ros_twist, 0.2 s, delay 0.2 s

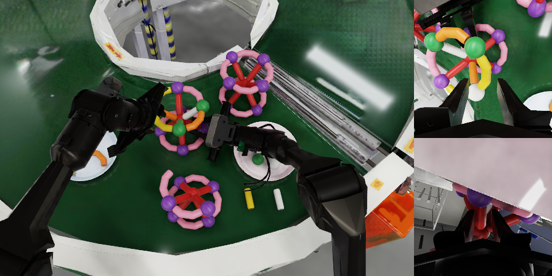R 481 -4 47, 44 84 -32, -88 32 -36, 24. L 427 80 177, 36 -23 -90, -65 63 -42, 38. Camera 52 -24 838, 44 -2 -90, -6 -100 -1

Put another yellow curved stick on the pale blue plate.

right_twist: {linear: {x: 0.002, y: -0.006, z: 0.013}, angular: {x: 0.00, y: 0.01, z: -0.02}}
right_gripper: {position: 0.000}
left_twist: {linear: {x: 0.000, y: 0.000, z: 0.000}, angular: {x: 0.00, y: 0.00, z: 0.00}}
left_gripper: {position: 0.037}
